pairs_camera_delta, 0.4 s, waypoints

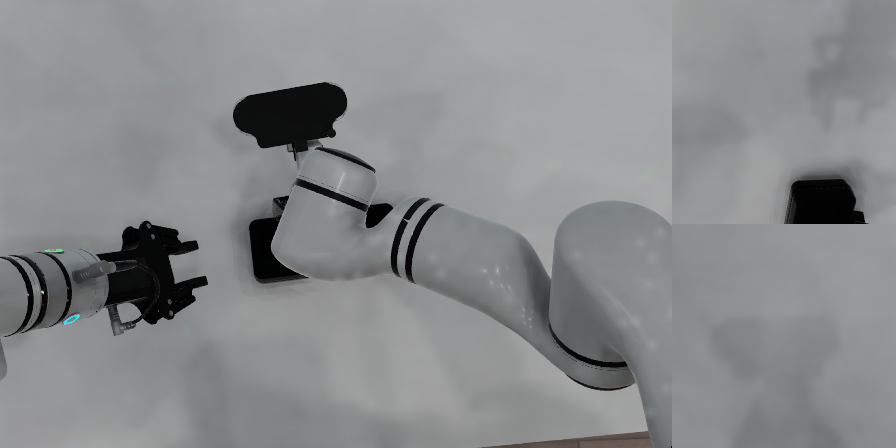R -22 -25 938, -5 -4 100, 99 -16 5, 56. L -142 40 805, 44 -6 89, -26 -96 6, 29. Camera 924, 0 -27 -96

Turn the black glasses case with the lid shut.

R: position x=-2 y=+27 z=-7 rotation rx=-3.1 ry=-2.9 rz=-15.5 grip=+1 | L: position x=+0 y=+0 z=+0 rotation rx=+0.1 ry=+0.0 rz=+0.1 grip=+1
